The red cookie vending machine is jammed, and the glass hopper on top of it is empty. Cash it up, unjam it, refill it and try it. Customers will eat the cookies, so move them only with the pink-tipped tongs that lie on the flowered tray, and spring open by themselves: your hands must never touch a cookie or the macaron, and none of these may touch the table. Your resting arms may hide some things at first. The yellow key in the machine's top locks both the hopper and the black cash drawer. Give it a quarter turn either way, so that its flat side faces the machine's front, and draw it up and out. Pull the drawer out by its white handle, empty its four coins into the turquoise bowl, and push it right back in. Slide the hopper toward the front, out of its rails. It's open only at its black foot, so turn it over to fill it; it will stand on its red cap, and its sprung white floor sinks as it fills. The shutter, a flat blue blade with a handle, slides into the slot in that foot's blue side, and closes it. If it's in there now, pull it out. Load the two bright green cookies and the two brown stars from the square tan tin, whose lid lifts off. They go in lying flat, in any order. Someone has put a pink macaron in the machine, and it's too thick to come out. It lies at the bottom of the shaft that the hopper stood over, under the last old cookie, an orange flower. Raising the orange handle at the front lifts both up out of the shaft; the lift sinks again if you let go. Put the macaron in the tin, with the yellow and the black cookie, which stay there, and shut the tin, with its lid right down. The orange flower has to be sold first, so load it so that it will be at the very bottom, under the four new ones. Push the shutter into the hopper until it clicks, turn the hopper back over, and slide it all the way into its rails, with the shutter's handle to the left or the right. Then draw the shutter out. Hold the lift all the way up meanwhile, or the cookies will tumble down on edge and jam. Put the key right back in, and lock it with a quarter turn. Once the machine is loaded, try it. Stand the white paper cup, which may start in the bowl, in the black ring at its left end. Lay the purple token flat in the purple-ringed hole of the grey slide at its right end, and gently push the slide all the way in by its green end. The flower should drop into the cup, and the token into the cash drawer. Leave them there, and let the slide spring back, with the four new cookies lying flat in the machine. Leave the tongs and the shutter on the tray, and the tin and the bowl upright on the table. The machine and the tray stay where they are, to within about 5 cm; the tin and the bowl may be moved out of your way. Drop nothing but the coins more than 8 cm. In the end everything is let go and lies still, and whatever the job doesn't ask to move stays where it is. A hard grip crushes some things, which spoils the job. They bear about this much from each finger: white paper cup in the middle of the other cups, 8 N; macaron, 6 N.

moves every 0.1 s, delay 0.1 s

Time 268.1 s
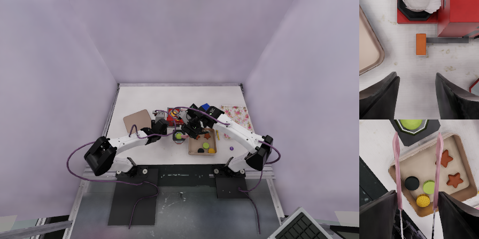C559 R523688341465591523551498586049 L469715365500564577600500500049

R537515494500497502500
R529512496500497502500
R529510495501497503500
R529511494501496503500
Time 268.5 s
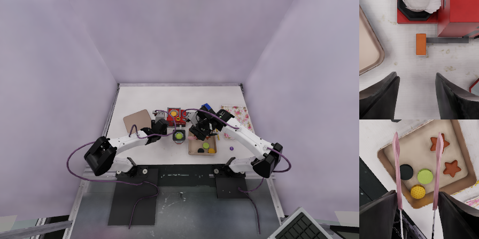C559 R534691340466591522551498586049 L469715365500564577600500500049

R532515492500497502500
R532513494
R526511493500497501500
R522512493499497501500
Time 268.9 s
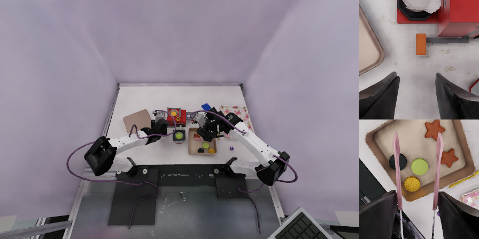C559 R544694339465591524551497586049 L469715365500564577600500500049

R517512493498497500500
R515511491497497500500
R513510491497497501500
R512510491497498501500
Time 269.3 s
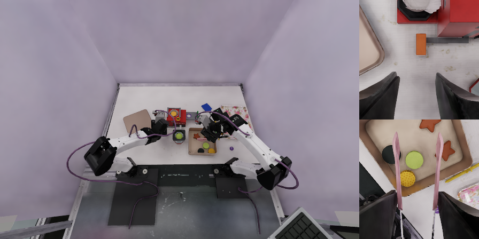C559 R549695339466591523551497586049 L469715365500564577600500500049

R511510491497498501500
R509509491497498501500
R509509491497499501500
R509510492497500501500
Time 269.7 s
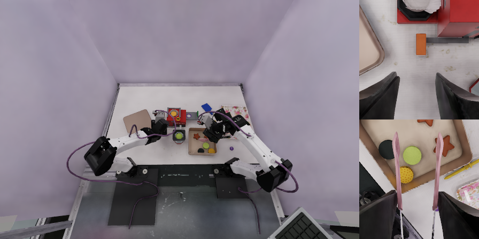C559 R552696338466591523551497586049 L469715365500564577600500500049

R507509491497500501500
R504508492
R501507492497499501500
R501507492497499501500
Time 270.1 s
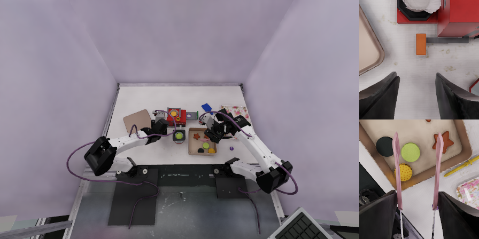C559 R553697338466591523552497586049 L469715365500564577600500500049

R501507492497499501500
R501507492497499501500
R501505493
R500502496
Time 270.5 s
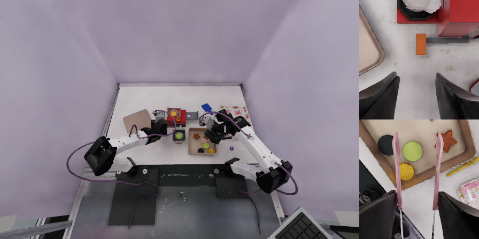C559 R554698337466592521551499586049 L469715365500564577600500500049

hold
hold
hold
hold
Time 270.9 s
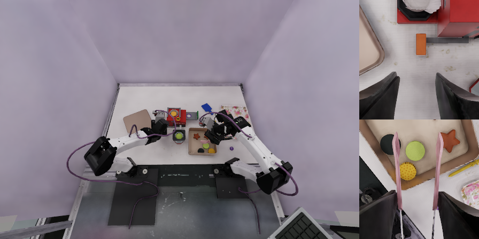C559 R554699336465591521551500586049 L469715365500564577600500500049

hold
R505501496501500500500
R509502492501499501500
R514505488
R517506487502499501500
R512514491
R507520495501499500500
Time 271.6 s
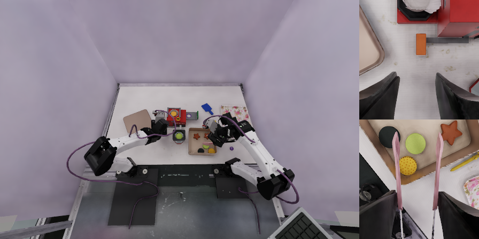C559 R559701332464591523552499585049 L469715365500564577600500500049

R501525500
R498525505
R496515510503500502500
R496512512505500502500
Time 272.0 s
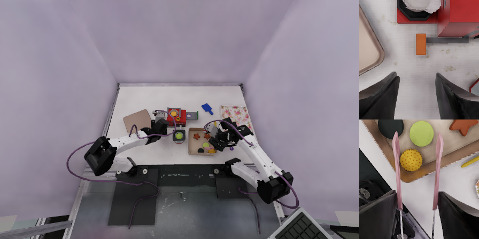C559 R560710329466592518551502586049 L469715365500564577600500500049

R495510512505500502500
R496510510504500502500
R496509509504500502500
R496507509504500502500
